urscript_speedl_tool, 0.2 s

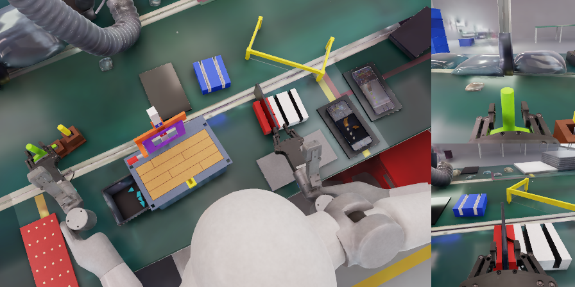R 197 938 324, -35 16 92, 94 1 35, 25. L -534 948 264, -63 -1 78, 78 0 63, 39. Camera 1037, 0 96 29, 100 0 0

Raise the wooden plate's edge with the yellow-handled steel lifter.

speedl(in_tool([0.000, 0.000, 0.000, 0.00, 0.00, 0.00]), a=5) # right
rq_move(162) # right
speedl(in_tool([0.051, 0.002, -0.031, 0.00, 0.00, 0.00]), a=5) # left
rq_move(111) # left
